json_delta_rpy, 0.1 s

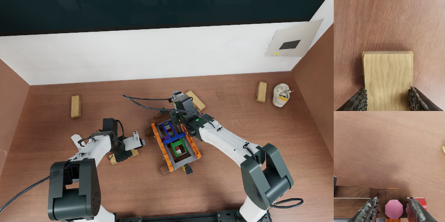R 454 -25 139, 67 21 -71, 32 -95 1, 26. L 311 213 25, 9 -24 -97, -95 -31 -1, 38. Camera 57 43 865, 48 -3 -88, -7 -100 -1

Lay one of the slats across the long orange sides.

{"left": {"position": {"x": 0.2, "y": -0.1, "z": 3.4}, "grip": 0.00}}
